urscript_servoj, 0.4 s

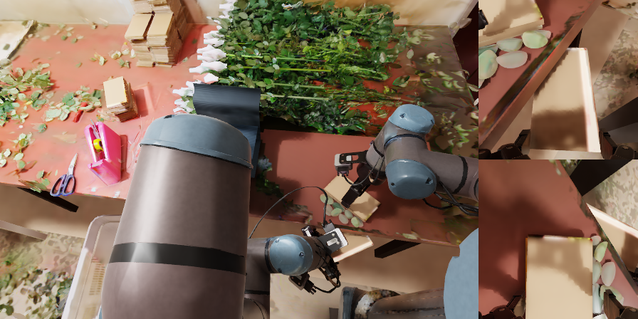R joints 80 -86 135 -125 -83 -59, 346 -199 17, -20 17 -97, -72 64 26, 87. L joints 1 -62 146 -200 -79 -202, 196 -128 -42, 20 -41 -89, -90 -44 0, 78. Camera 51 27 781, 47 14 -87, 9 -99 -11
servoj([1.3879, -1.5073, 2.3595, -2.1833, -1.4485, -1.0366]) # right
rq_move(2) # right
servoj([0.0238, -1.0867, 2.5553, -3.4840, -1.3780, -3.5202]) # left
rq_move(29) # left

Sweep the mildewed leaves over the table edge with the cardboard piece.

servoj([1.3952, -1.5238, 2.3751, -2.1907, -1.4465, -1.0389]) # right
rq_move(0) # right
rq_move(147) # left
